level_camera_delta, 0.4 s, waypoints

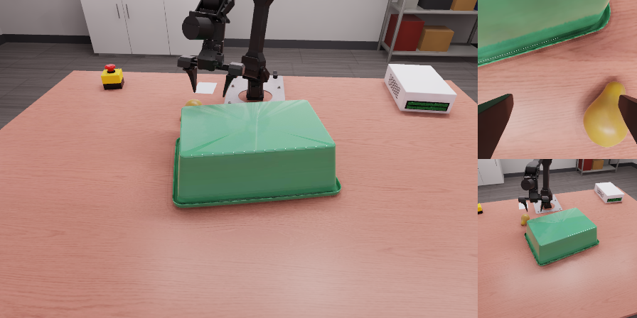R -87 417 906, -12 97 -20, -98 -9 17, 84. Camera 545, 0 59 80, 100 0 0

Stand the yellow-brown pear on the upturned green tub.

R442505538540540479499
